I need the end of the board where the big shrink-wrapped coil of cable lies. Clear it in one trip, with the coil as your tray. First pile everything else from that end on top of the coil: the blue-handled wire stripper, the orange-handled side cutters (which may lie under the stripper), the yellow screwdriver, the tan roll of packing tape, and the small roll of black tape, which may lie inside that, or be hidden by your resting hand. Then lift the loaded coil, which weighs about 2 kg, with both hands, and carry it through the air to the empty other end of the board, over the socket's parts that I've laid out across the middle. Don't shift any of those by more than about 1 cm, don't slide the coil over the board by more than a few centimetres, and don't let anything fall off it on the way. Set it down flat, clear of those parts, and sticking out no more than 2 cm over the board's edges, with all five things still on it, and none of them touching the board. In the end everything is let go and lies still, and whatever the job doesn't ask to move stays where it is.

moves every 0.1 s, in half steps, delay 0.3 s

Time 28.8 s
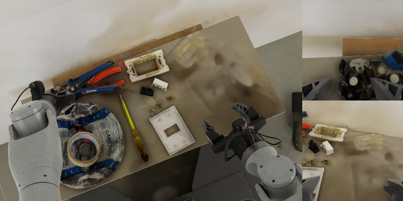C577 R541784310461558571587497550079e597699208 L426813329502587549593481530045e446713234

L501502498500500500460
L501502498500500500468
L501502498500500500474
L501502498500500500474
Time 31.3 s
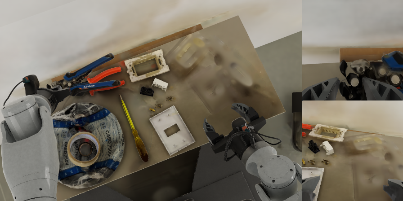C577 R541784310461558571587497550079e597699208 L426798329502587549593481530026e446716224

L497500484499498502490
L495500466501496504490
L492504440499494508490
L490506426499494510490
L492506433499496508490
L492506433501494509490
L490504428500494511490
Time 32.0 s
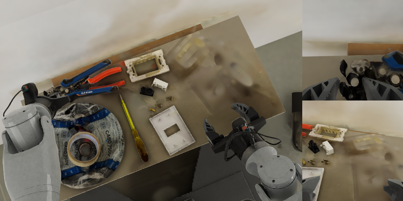C577 R541784310461558571587497550079e597699208 L425797322496587550593485533026e447717217

L491506429499494508490e499494432
L491516442499494508490e495492447
L495528449499498508490
L504538465
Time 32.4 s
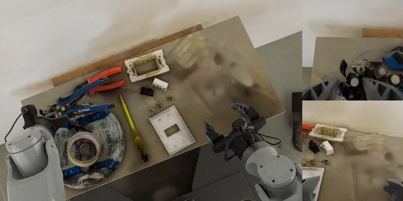C577 R541784310461558571587497550079e597699208 L422797309489586550592491537026e450718204

L502540482
L503530492
L501516496
L503508499500500500515
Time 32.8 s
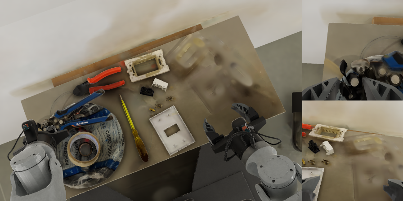C577 R541784310461558571587497550079e597699208 L421802302484585550592494539026e449717197

L503506499500500500515
L503504497498500499513
L502506494
L502506494
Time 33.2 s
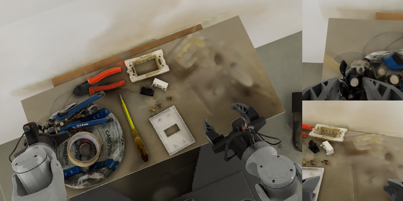C577 R541784310461558571587497550079e597699208 L421804302484585551592494539032e449717198

L502506494
L501504496
L501484496
L501462496
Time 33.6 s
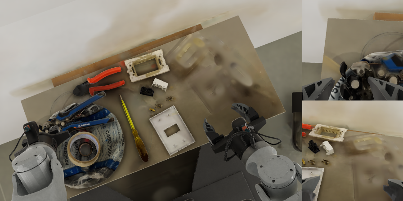C577 R541784310461558571587497550079e597699208 L421805302484585550592494539039e449717198

L499448502
L497448501
L497468501
L497488501
hold
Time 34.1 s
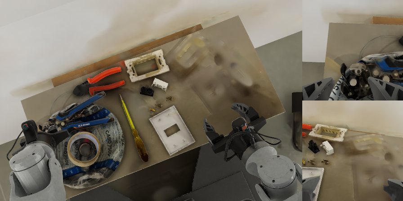C577 R541784310461558571587497550079e597699208 L422798301485586549592494539039e449717196

hold
L509496503499502502500
L519494511
L535494521498512506486
L541494527497522509486
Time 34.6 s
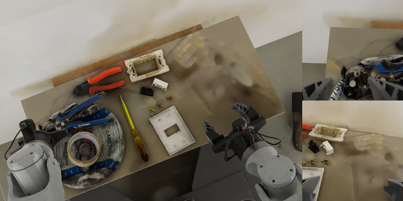C577 R541784310461558571587497550079e597699208 L421795301484585550592495539039e449717195

L537494526493530513491
L534496525491532514500
L530498523492532516500
L532500522492534516500e454486528
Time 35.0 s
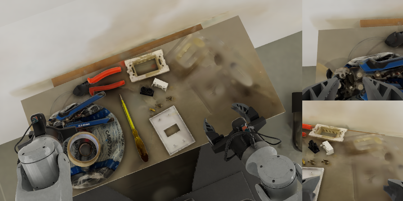C577 R541784310461558571587497550079e597699208 L428795305485586549596500529027e448717197

L532502518490534516500e452484532
L529500521490534516500
L531500522490534516500
L529498521492532516500
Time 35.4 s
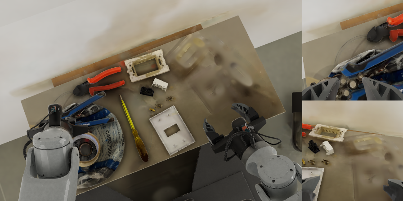C577 R541784310461558571587497550079e597699208 L434794309487587547599512506026e441715202

L531500520492532516500
L531500520490534516500
L529500521490534516500
L526498522492532516500
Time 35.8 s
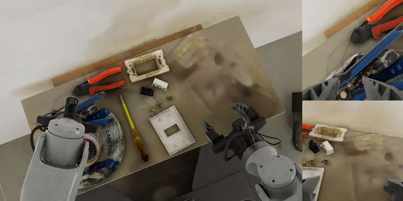C577 R541784310461558571587497550079e597699208 L440794312487589544596523482026e435712209

L527500520492532516500
L527500520492534516500e477474558
L527500520489534517500e480472561
L525498520489534517500
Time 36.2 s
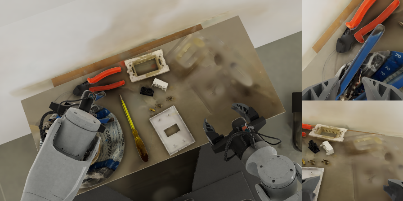C577 R541784310461558571587497550079e597699208 L447794316488590541586530459026e431709218

L528498523492532516500
L528498523492532516500
L529498521492534516500
L526498522491534518500
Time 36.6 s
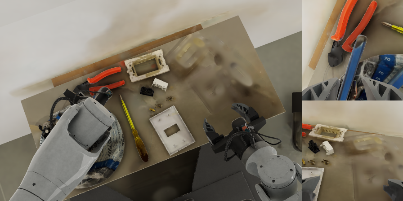C577 R541784310461558571587497550079e597699208 L453794319487592537570535438026e428705230

L526500522491532518500
L527498525492532516500
L526504522494524511500
L522508521497514508500
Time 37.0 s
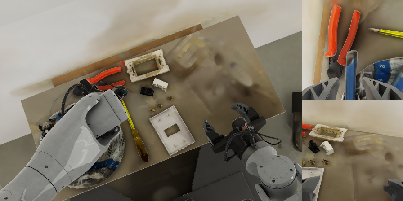C577 R541784310461558571587497550079e597699208 L459795323485593535549537421026e429700240

L520510516498510506500
L516508514498508506500
L507504511
L506504508
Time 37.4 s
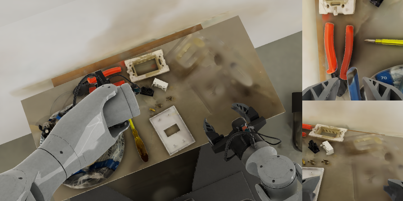C577 R541784310461558571587497550079e597699208 L465796327484593533534537414026e433698249

L506506506
L510506508
L509506505
L507506505
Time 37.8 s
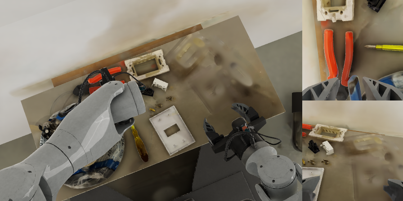C577 R541784310461558571587497550079e597699208 L467797328483593533532537413026e436698251

L509508505
L505506504
hold
hold
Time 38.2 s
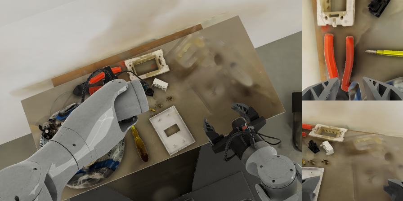C577 R541784310461558571587497550079e597699208 L468798330483593533531537413026e438698252

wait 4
L498516506
L495530513
L489550519
L484562526
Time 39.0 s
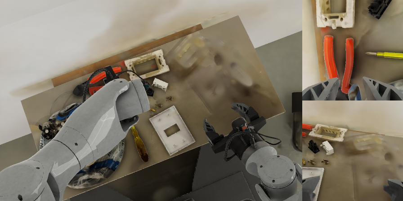C577 R541784310461558571587497550079e597699208 L469799330483593533531537413026e440699253

L483548517
L483538511
L487538512
L491528507
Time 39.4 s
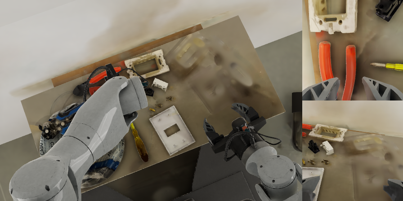C577 R541784310461558571587497550079e597699208 L468808335483593534531537412026e449701256

L489514502
L493504502500500500474
L498502499500500500474
L498500499500500500486
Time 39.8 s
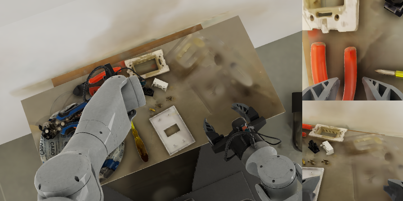C577 R541784310461558571587497550079e597699208 L466815337483593533531537412026e459702258

L498500499500500500486
L498500499500500500486
L498496499
L498490499
L500466500
L502442505
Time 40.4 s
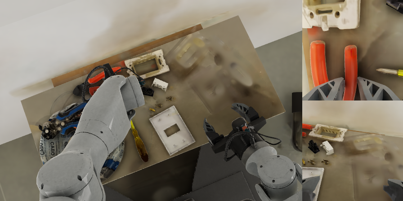C577 R541784310461558571587497550079e597699208 L466815337483593534531537412014e459702258

L505422510
L507412511
L507428511
L505450510
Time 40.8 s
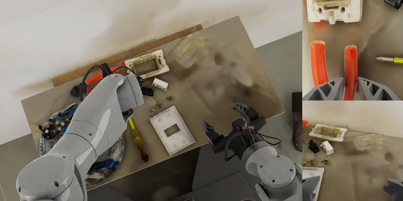C577 R541784310461558571587497550079e597699208 L465808335482593532531537412014e450700257

L504476506
L498488506
L499494504
L499496504
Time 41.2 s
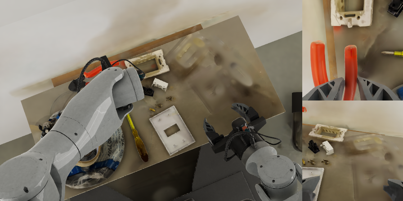C577 R541784310461558571587497550079e597699208 L466797336483593533531537412014e441696256

L499496504
L499496504
L499496502
hold
hold
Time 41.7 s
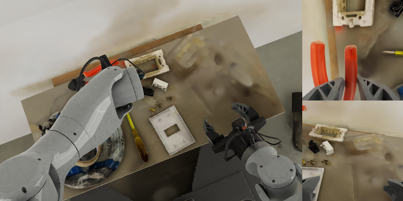C577 R541784310461558571587497550079e597699208 L466796337483593533531537412014e440696256

hold
L492500487500496500490
L486500474502492501490
L477502451503488499490
L477504434504484495490
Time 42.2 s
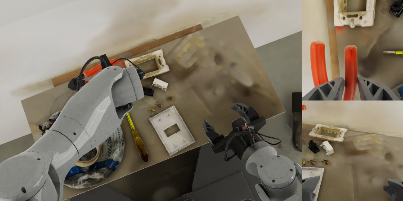C577 R541784310461558571587497550079e597699208 L465795336482593533531537413014e439696255

L479504441504486495490
L483504441503486497490
L480500438505484498490
L480504438503484497490
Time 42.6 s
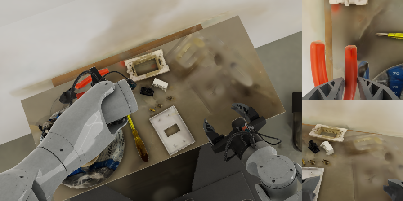C577 R541784310461558571587497550079e597699208 L459795327479592534539540417014e433698248

L479512441503486497490
L477514445502486501490
L483520464501492503490e487492493
L494524487
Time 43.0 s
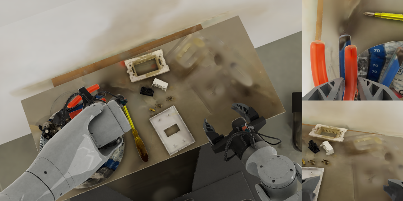C577 R541784310461558571587497550079e597699208 L454796316478591535549542423014e426700238

L499520496
L500514494
L501508498500500500514
L503506499501500498513
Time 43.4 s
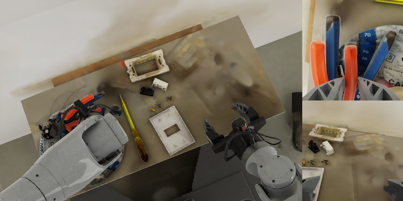C577 R541784310461558571587497550079e597699208 L451799310475590535552543426014e424698237

L503504499501500498511
L501504496
L499504496
L499504496
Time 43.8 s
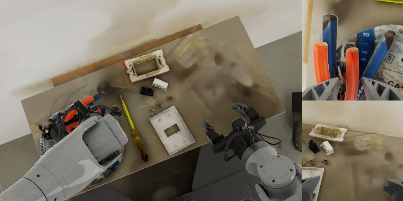C577 R541784310461558571587497550079e597699208 L451800310476590536552543427025e424699236

hold
L501482498
L500460500
L503448503e470452530
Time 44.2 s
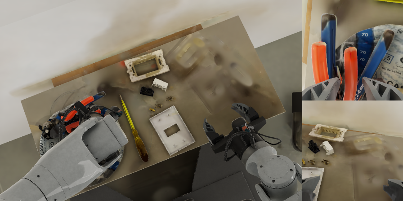C577 R541784310461558571587497550079e597699208 L452801310476590536552543426026e424698236

L502446505e469438544
L497464508
L500486506
hold
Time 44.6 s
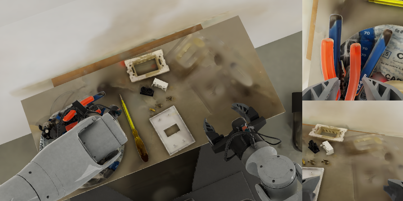C577 R541784310461558571587497550079e597699208 L452794309476591534554542427026e420694238

hold
hold
hold
hold
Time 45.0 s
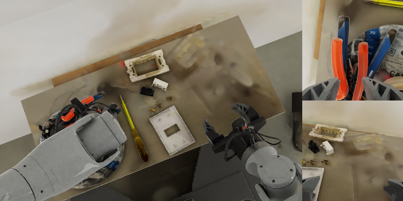C577 R541784310461558571587497550079e597699208 L451791310476590536553543427026e418690241

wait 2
L505500498501494498514
L511500493501490496514
L524504485501480490508
L532504482503472486500
L537504479505468485500
L538506477506466483500
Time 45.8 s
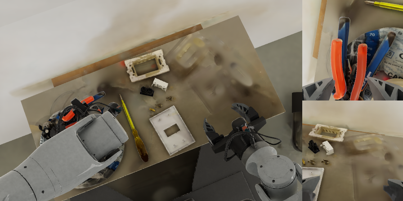C577 R541784310461558571587497550079e597699208 L452791309476590535558542430039e419692240

L540508476504466482500e518528479
L540506478504466482500e515518488
L536502481505468485500
L538506477505468485500
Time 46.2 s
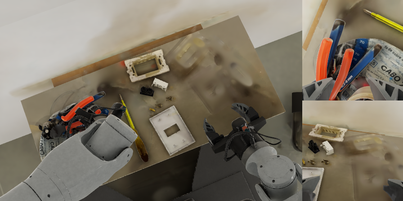C577 R541784310461558571587497550079e597699208 L459792305477592533577538448039e423698234

L540506476506468483500
L540506476504466482500e514514490
L538506477504466484500e513512492
L534502482507470487500
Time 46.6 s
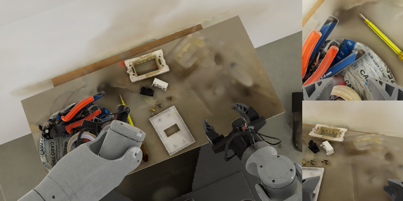C577 R541784310461558571587497550079e597699208 L466792302479592532590531470039e426703230

L538504477505468485500
L538506476504466482500
L538506477504466482500
L536506477505466485500
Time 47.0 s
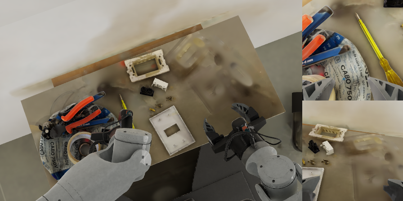C577 R541784310461558571587497550079e597699208 L473793298482593531598521495039e429707227

L538506477505468485500
L540506478506468483500
L535512481504476489500
L528518480501486492500
